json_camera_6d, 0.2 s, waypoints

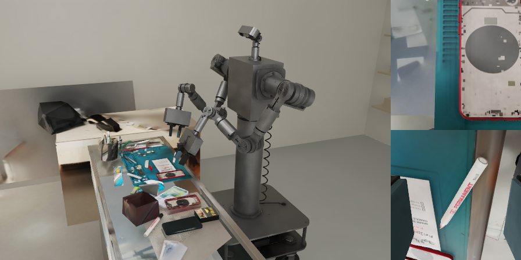R -123 29 2092, -16 99 -3, 90 16 41, 43. L -78 148 1786, -51 85 12, -35 -33 88, 68. Camera 856, 0 -94 -34
{"right": {"position": [-0.123, 0.029, 2.092], "rotation": [-0.407, -0.034, 0.913, 0.900, 0.157, 0.407], "gripper": 0.043}, "left": {"position": [-0.078, 0.148, 1.786], "rotation": [-0.788, -0.399, -0.468, -0.351, -0.333, 0.875], "gripper": 0.068}}

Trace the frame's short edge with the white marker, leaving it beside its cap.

{"right": {"position": [-0.118, 0.043, 2.069], "rotation": [-0.196, 0.141, 0.970, 0.978, 0.099, 0.183], "gripper": 0.040}, "left": {"position": [-0.087, 0.151, 1.805], "rotation": [-0.776, -0.424, -0.467, -0.351, -0.325, 0.878], "gripper": 0.067}}
